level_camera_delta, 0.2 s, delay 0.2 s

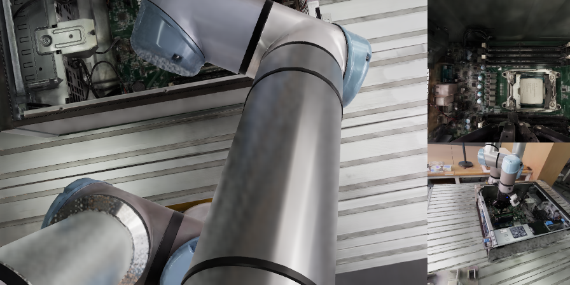R 5 692 231, -1 100 0, -98 -1 -18, 1. Camera 748, 0 100 3, 100 0 0

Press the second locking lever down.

R447441489500500500555
